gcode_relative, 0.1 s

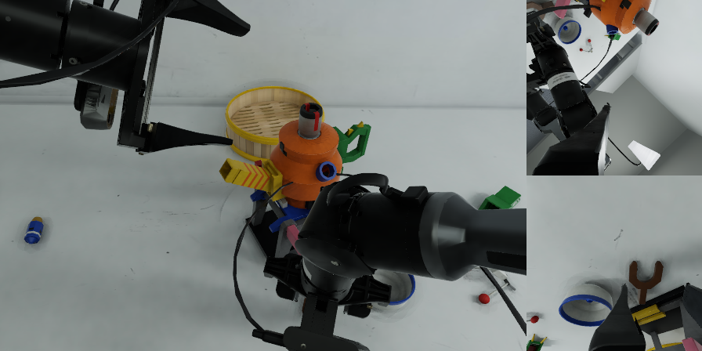R 275 -65 61, 27 -9 -96, 28 96 -1, 61. L 321 51 348, 22 -89 -40, 71 -14 69, 99. Camera 14 19 515, 74 -1 -67, 0 -100 1

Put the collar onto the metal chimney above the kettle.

T1 G91 G1 X0.0 Y-0.2 Z-2.9 A0.0 B0.0 C0.0 S62.2
T2 G91 G1 X0.0 Y0.0 Z0.0 A0.0 B0.0 C0.0 S99.8
